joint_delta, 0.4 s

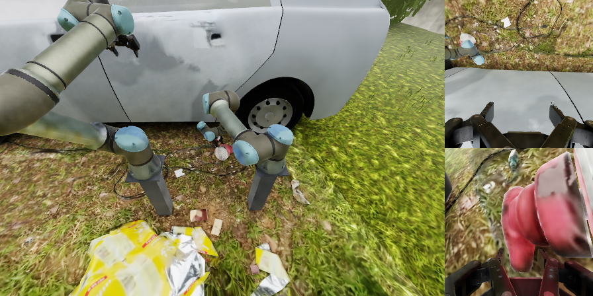R joints 111 2 68 -148 -122 -26, 566 -111 36, 1 -55 -83, -77 53 -36, 56. L joints 71 -126 113 -103 -82 -16, 377 376 900, 45 0 -89, 0 100 0, 88. Camera -562 -7 1248, 67 -7 -74, -7 -100 3

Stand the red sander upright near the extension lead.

R500496503504500504448
